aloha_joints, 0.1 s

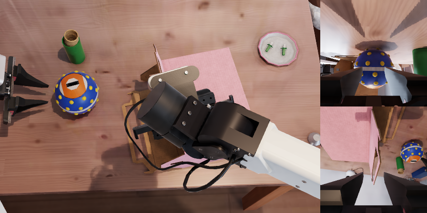R joints 59 94 91 -60 28 37, 263 -11 250, 60 13 -79, -25 97 -4, 38. L joints 20 137 99 -82 57 125, 389 292 58, 3 -88 -47, 100 4 -1, 41. Camera -2 29 885, 39 -2 -92, -4 -100 0
[0.342, 2.385, 1.727, -1.428, 0.995, 2.184, 0.47, 1.033, 1.649, 1.587, -1.048, 0.483, 0.649, 0.44]

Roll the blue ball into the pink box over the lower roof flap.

[0.345, 2.402, 1.735, -1.426, 1.004, 2.195, 0.47, 1.035, 1.672, 1.615, -1.062, 0.553, 0.699, 0.45]
